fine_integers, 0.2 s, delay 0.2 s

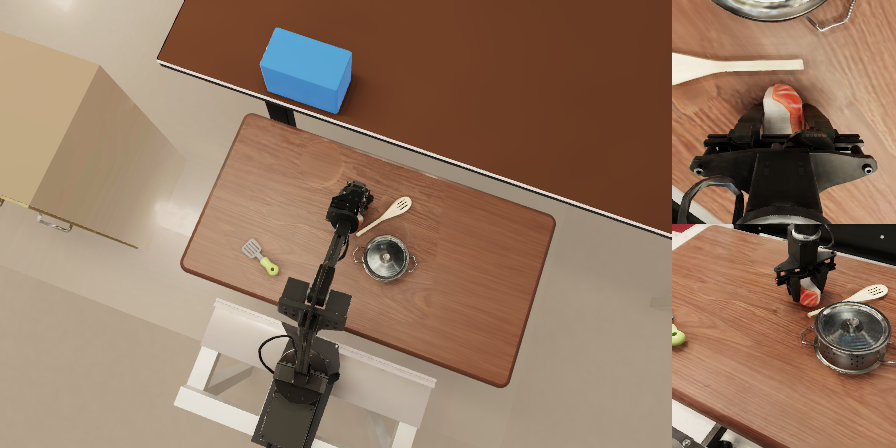R 350 12 18, 0 0 -100, -77 63 0, 29. Camera 115 -35 1076, 19 7 -98, 32 -95 0
35048,1201,1841,-13434,28347,3,2916

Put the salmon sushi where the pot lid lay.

35881,5267,4570,-14675,27822,43,2346
